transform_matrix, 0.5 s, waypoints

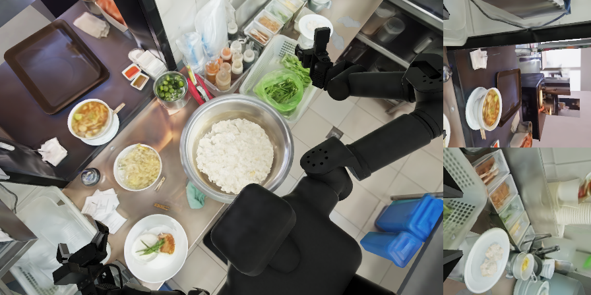R 301 -708 247, 57 -67 -46, -71 -69 12, 60. L 465 338 308, 94 -24 -24, -26 -97 -3, 107. Camera 163 8 1059, 16 -19 -97, -77 -63 0
right matrix: 0.401 -0.714 0.574 0.301 -0.263 -0.690 -0.674 -0.708 0.878 0.119 -0.464 0.247; gripper: 0.060
left matrix: 0.224 -0.257 0.940 0.465 -0.092 -0.966 -0.242 0.338 0.970 -0.032 -0.240 0.308; gripper: 0.107

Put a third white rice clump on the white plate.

right matrix: 0.774 -0.321 0.545 0.307 -0.141 -0.927 -0.347 -0.513 0.617 0.192 -0.763 0.231
